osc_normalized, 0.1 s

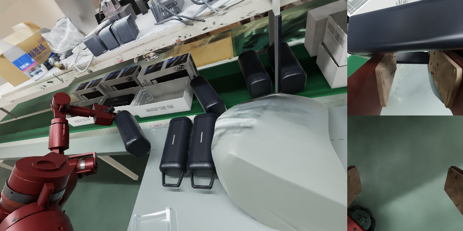R 448 -409 -231, 36 0 -93, 2 -100 0, 74. L 460 846 147, 55 -19 -82, -33 -95 0, 27. Base. Head 46 56. Camera 341 46 628, 32 68 -66, 59 -69 -42

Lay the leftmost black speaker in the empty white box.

[0.000, 0.000, 0.000, 0.000, 0.000, 0.000, -1.00, 0.076, 0.037, 0.043, -0.010, -0.025, 0.086, -0.84, 0.000, 0.000, 0.001, 0.000, 0.000]
